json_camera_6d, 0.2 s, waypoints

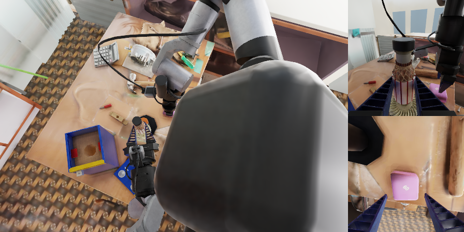R -12 -47 883, -9 31 95, 17 -93 32, 75. L -127 35 733, -14 -94 31, 99 -14 4, 39. Camera 889, 0 -32 -95
{"right": {"position": [-0.012, -0.047, 0.883], "rotation": [-0.981, -0.192, -0.027, 0.174, -0.932, 0.317], "gripper": 0.075}, "left": {"position": [-0.127, 0.035, 0.733], "rotation": [-0.007, -0.315, -0.949, 0.990, -0.135, 0.038], "gripper": 0.039}}

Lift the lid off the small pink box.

{"right": {"position": [-0.011, -0.041, 0.894], "rotation": [-0.981, -0.191, -0.027, 0.173, -0.933, 0.316], "gripper": 0.075}, "left": {"position": [-0.129, 0.015, 0.747], "rotation": [-0.012, -0.320, -0.947, 0.990, -0.135, 0.033], "gripper": 0.000}}
